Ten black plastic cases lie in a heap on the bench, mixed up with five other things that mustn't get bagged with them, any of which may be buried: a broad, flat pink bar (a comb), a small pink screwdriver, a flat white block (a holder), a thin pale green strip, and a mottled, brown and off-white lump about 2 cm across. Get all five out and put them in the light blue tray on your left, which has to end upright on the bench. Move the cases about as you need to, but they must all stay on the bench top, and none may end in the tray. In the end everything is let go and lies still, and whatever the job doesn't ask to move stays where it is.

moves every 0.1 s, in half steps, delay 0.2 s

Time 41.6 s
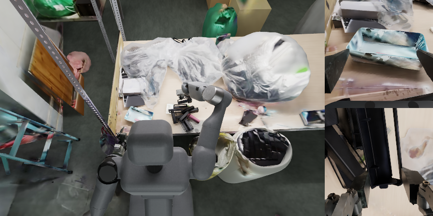C560 R552816454515595527489474596043e568683371 L433803388517527595599499483088e404765229

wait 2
R527500502497504505490
R553498501493508509490
R576496507494512511490
R580496507494512511490
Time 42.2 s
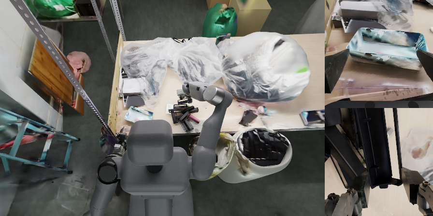C560 R554816453513596525490476597043e570684370 L433803388517527595599499483088e404765229

R582500504492514512490
R582502504492514512490e547532488
R582508506492514512490e543540491
R576510507492514512490
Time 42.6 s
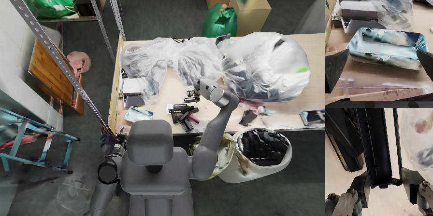C560 R568816453507598518500482598043e578687368 L433803388517527595599499483088e404765229

R575516510494514511490
R572520508494512511490
R549516504495508507490
R533524504498506502490
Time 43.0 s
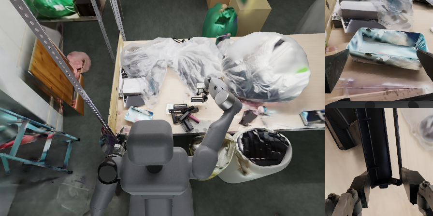C560 R583818454499599512509488599043e584695367 L433803388517527595599499483088e404765229

R519532505499504504490
R520538501e505546505
R516526501
R507522503
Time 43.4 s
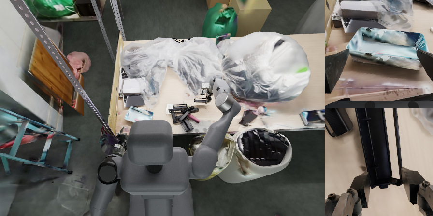C560 R589824454497599510513491599043e585702368 L433803388517527595599499483088e404765229

R502520502
R500520500
R498516502
R499514504
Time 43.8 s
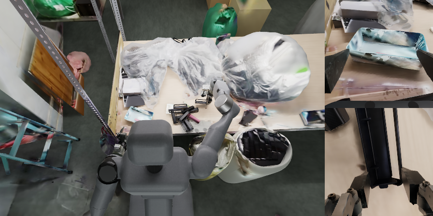C560 R591828454497600509514491599043e586707369 L433803388517527595599499483088e404765229

R499514504
R498516502
R498510502
R498504502500502500514
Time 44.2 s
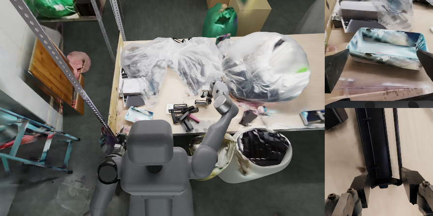C560 R591831454497599509514491599043e585709369 L433803388517527595599499483088e404765229

R499500504500502500514
R499500504500500500512
R498500502500500502505
hold
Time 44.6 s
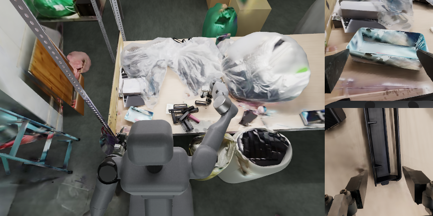C560 R591832454497599509514491599051e585710370 L433803388517527595599499483088e404765229

hold
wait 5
R492476501
R486452500
R463450506500512502493
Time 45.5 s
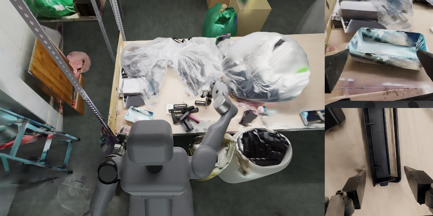C560 R590832454496599509515491599056e585709369 L433803388517527595599499483088e404765229

R442464506499526504493
R424482505499528508488
R418488508499524508492
R422492505499524506488
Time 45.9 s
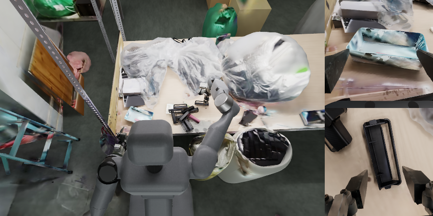C560 R583825455495599509528493596049e585704369 L433803388517527595599499483088e404765229

R420492508499524506492e498502502
R420492506499524508488e498504502
R418494508502526510492
R451500500501514504495
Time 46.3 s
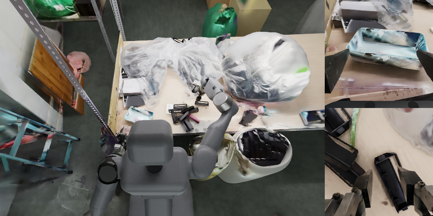C560 R568823456492599510546495589036e583703370 L433803388517527595599499483088e404765229

R453500500498510502492
R456500503499516504493
R448500505499516504495
R469502499500508502500e477486510
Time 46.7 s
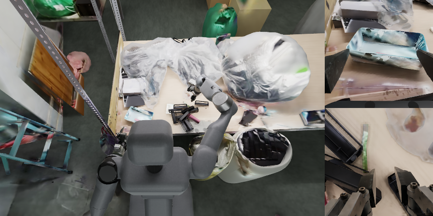C560 R559822457490599511557497582029e583703370 L433803388517527595599499483088e404765229

R474504500500506502500e473482511
R488504500500506498500
R484504503500508498500
R484504503500506500500
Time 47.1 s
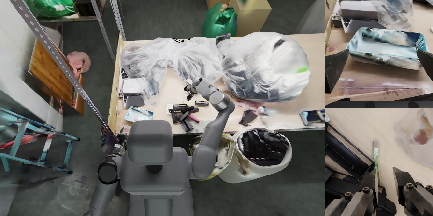C560 R551823457487599512564499577024e579702372 L433803388517527595599499483088e404765229

R480506499500504502500e473486511
R484506499500506500500e469480511
R496502501499504496500
R492502501
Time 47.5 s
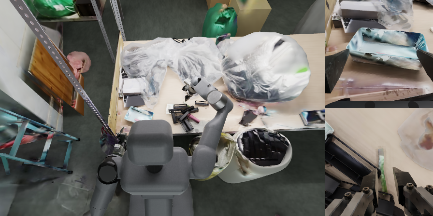C560 R547824458486598512568501573024e577702373 L433803388517527595599499483088e404765229

R494502503
Re479486506
Re481486505
R508498501
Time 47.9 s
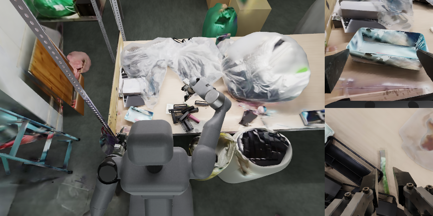C560 R546824458487598512569500572024e574700374 L433803388517527595599499483088e404765229

R506496501
R502498502
hold
hold
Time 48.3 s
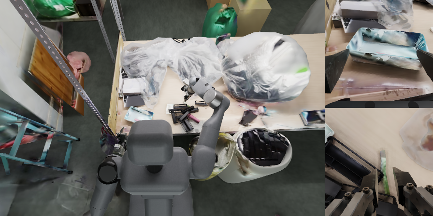C560 R545824458487598512569500572024e571699375 L433803388517527595599499483088e404765229

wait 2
R497514505498502498500
R491528508
R491540506
R492542503e466524514
R492538503e466522514
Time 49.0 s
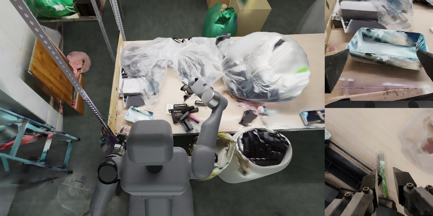C560 R545826459488599512570500571024e569701376 L433803388517527595599499483088e404765229

R502540502
R502534500
R500526498
R500514500500498498477
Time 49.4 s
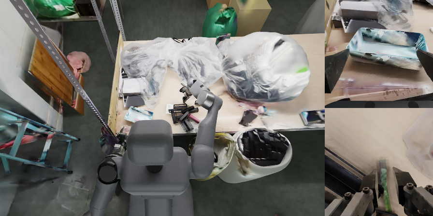C560 R543834460488599512570500571024e564706378 L433803388517527595599499483088e404765229

R500506500500498500477
R498502498498500500485
R502502498498500500493
R502504500500500500493
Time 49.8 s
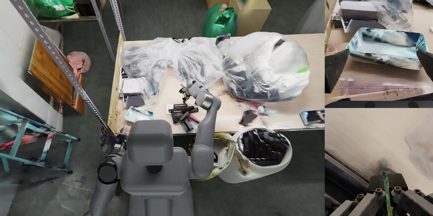C560 R543836460488599512569500572009e563708378 L433803388517527595599499483088e404765229

R502504498500500500493
R494500511
R484496525
R480476528
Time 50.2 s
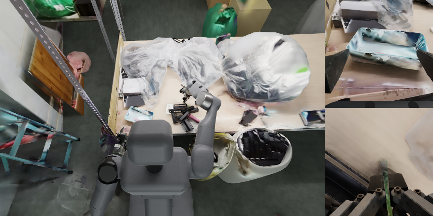C560 R543836461488599511570500572009e562708379 L433803388517527595599499483088e404765229

R483458521
R486438515
R486428511
R490454504e491460497
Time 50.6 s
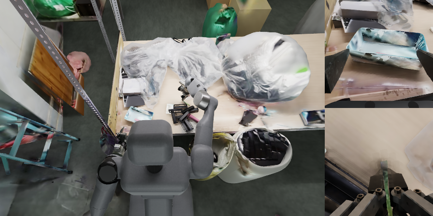C560 R540831464488599510570501572009e559708379 L433803388517527595599499483088e404765229

R496482501e492482499
R504500497
hold
hold
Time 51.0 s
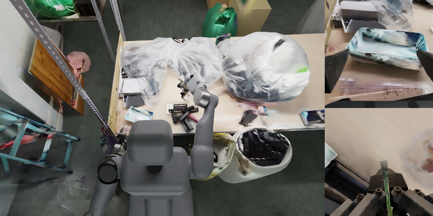C560 R538824465488599511570500572009e558702379 L433803388517527595599499483088e404765229

hold
R480486491
R460476482500496502493
R441474474503494504493
R434480471503494504493
R431488465501494504493
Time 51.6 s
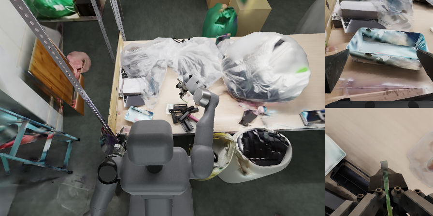C560 R534822463488599511569500573009e558699378 L433803388517527595599499483088e404765229

R431492467501496504493
R429492465501494504493
R431492465501494504493e479474497
R431492467501494506493e477474496
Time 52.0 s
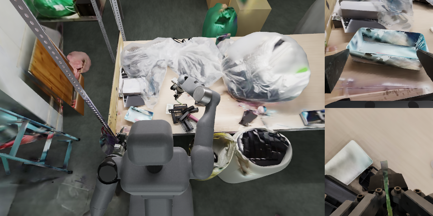C560 R522820457486598512566500575009e557693377 L433803388517527595599499483088e404765229

R438494468501494504493
R440496468
R431494467500494502493
R429492465501492504493
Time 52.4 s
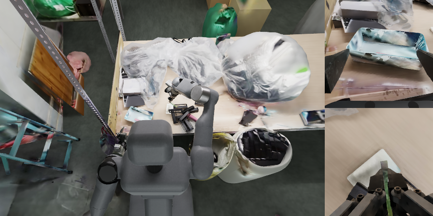C560 R509819450483598512564502577009e554688376 L433803388517527595599499483088e404765229

R431492467501494504493
R431492467501496504493
R431492467503494504493
R431492465503494504493
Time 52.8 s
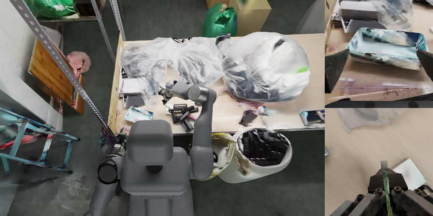C560 R496818444480597512561503579009e551686376 L433803388517527595599499483088e404765229

R431494465501494504493
R431494465501494504493
R432492469501496504493e492506503
R431492467501494504493e494508503
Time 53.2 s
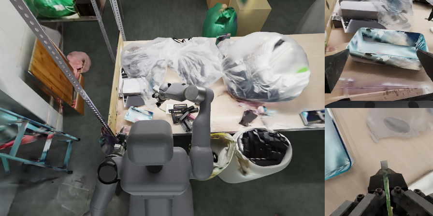C560 R485817438478597512559503581009e547685376 L433803388517527595599499483088e404765229

R429494463501494506493
R431498463501496504493
R431496463501494504493
R431496463501494504493
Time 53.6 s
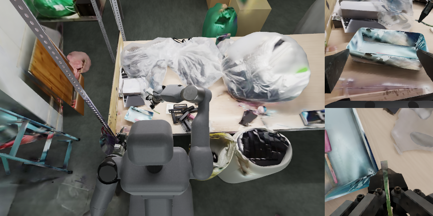C560 R471815432475596513556503583008e544685376 L433803388517527595599499483088e404765229

R433496465501494504493e489516506
R431496465501494504493e491522508
R431498463499496506493
R439516466499496504493
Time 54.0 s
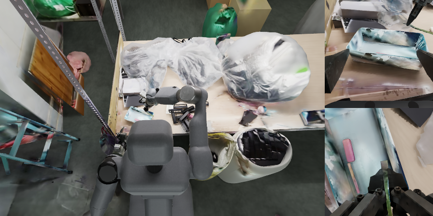C560 R458814426473595513553503585008e540687377 L433803388517527595599499483088e404765229

R451536472
R473530484e493536509
R486532492e504538510
R494536501
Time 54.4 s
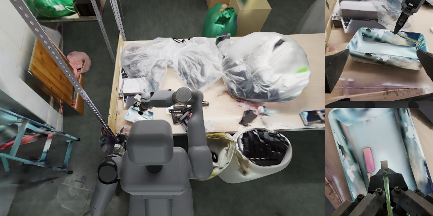C560 R449817421471595513551504586008e536691378 L433803388517527595599499483088e404765229

R498540498
R500530500
R500524502e509528505
R500520502e511528506
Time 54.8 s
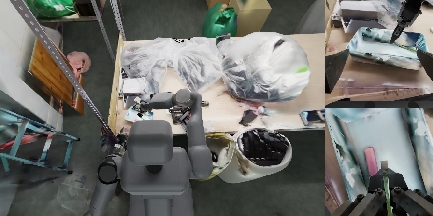C560 R447825419470595512551505586008e536698380 L433803388517527595599499483088e404765229

R498518500
R498516502
R498516502
R500516500
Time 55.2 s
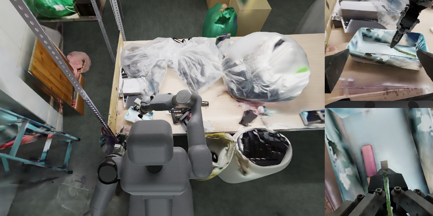C560 R447829420471595512551504586008e536702381 L433803388517527595599499483088e404765229

R500516500
R500510502500500502514
R500504502500500502509e509512503
R502502500500500500506
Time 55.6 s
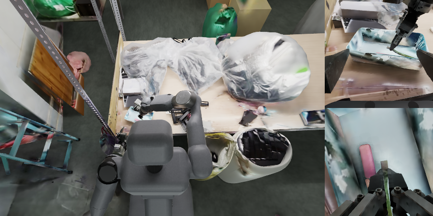C560 R447831420470595512551505586009e536704381 L433803388517527595599499483088e404765229

hold
hold
hold
hold
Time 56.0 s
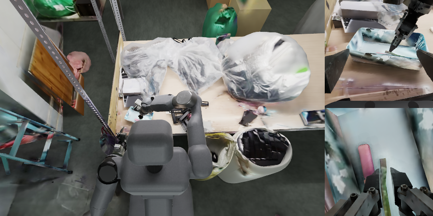C560 R447832420470595513551505586017e537705381 L433803388517527595599499483088e404765229

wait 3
R502476502
R502450502
R516434509502498500500
R531436513502494500500
R553458515499490496505
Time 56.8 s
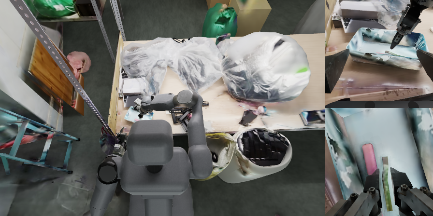C560 R448826419471595512550505586017e539702381 L433803388517527595599499483088e404765229

R566478517499486494505
R574492520499486494507
R574496518499488494505
R574496520499488494506
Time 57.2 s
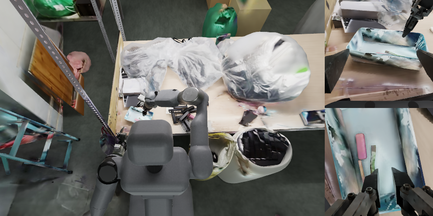C560 R456819421472595509543504590020e544695379 L433803388517527595599499483088e404765229

R574496518499486496505
R575496522499488496506
R577496521499488494500e512472490
R575496522499488494506e509472490
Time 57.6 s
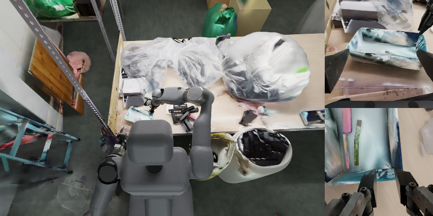C560 R471819424474597505532504595028e550691378 L433803388517527595599499483088e404765229

R579494525501488492505
R577496523501488494506
R575494522501488496500
R577496521499488494506
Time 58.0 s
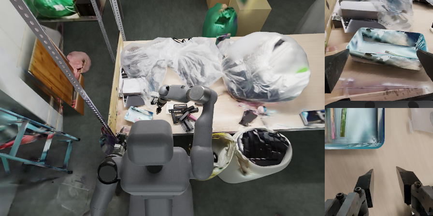C560 R486819426478598501522504597034e553687376 L433803388517527595599499483088e404765229

R575494522499488494505
R575494524499488494507e530502495
R577494521499488494500e534506494
R570496520499490496506
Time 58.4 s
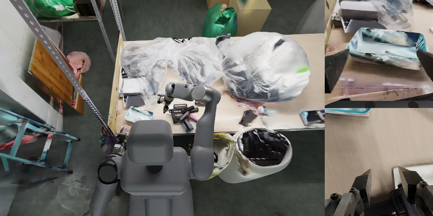C560 R500819429482598498512504599041e557686375 L433803388517527595599499483088e404765229

R570498516499488496500
R570498516499488496506
R560496518499492496500e528510495
R549496516501494496500e528512495
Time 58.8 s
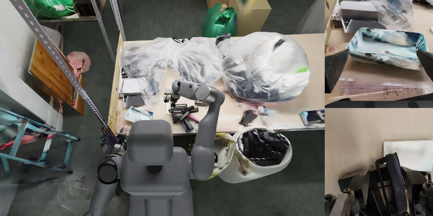C560 R513818432485599496502505600048e562687374 L433803388517527595599499483088e404765229

R522498508
R517498503498496500500
R521498505
R526498510500498498500
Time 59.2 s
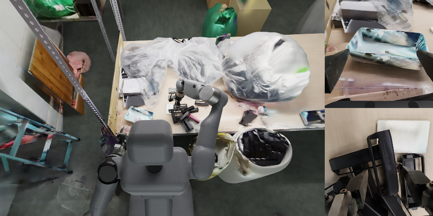C560 R522818434488599496498504600051e565688374 L433803388517527595599499483088e404765229

R523500506500498498500
R519500505500496498500
R519500503e514508498
R519500505500498498500e516508497
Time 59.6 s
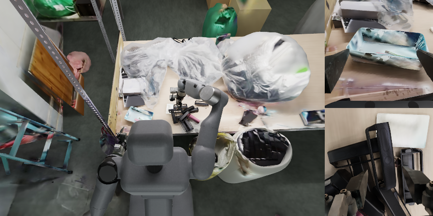C560 R525818435488599494495505600051e566688374 L433803388517527595599499483088e404765229

R515498504
R507498503
R505498503
R503498504
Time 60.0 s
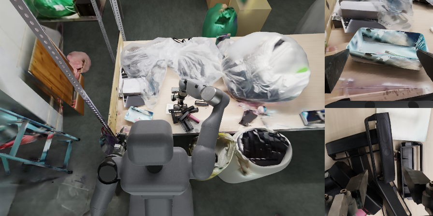C560 R528818435490599494493505600051e568689373 L433803388517527595599499483088e404765229

hold
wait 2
R500514498500500500505
R497530496500500500505
R497538496
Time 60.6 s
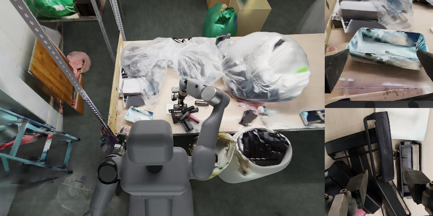C560 R528818436490599494493505600051e568690373 L433803388517527595599499483088e404765229

R497538496
R496536499
R496536499
R496528499e505526505
